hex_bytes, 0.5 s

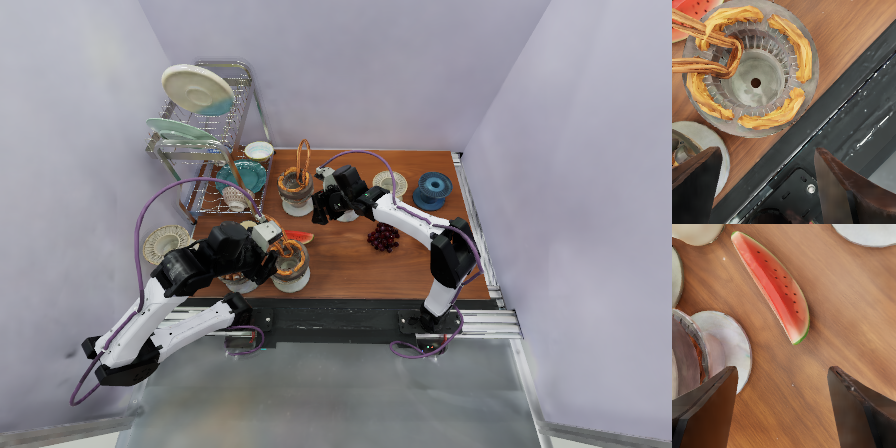R -46 780 489, -70 64 31, 63 33 70, 57. L -181 709 293, 51 71 48, 69 -1 -72, 56. Camera 961, 1 86 50, 100 -1 0

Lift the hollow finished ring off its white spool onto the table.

9F79C171967F6AE71B5527FD8047FF800800800540
